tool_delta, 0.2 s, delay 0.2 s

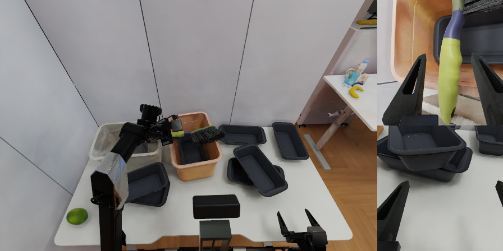R 360 705 213, -5 7 100, 100 -7 6, 97. L -72 586 521, 57 63 53, 20 51 -83, 50. Camera 815, -2 72 69, 100 3 0

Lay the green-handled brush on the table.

L499503528499499500499
